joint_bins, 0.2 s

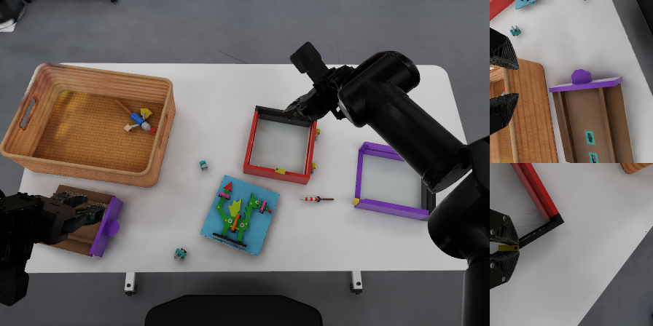R joints -73 -25 81 -54 -52 44 25, 639 -129 65, 33 38 -87, 74 -67 -1, 8. L joints -61 97 -76 -138 -77 -38 -29, 347 297 161, 47 -16 -87, 34 94 0, 31. Camera 146 -6 872, 39 -1 -92, 2 -100 2

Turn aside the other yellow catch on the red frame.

128 128 128 128 128 127 128 0 128 128 128 128 128 128 128 83
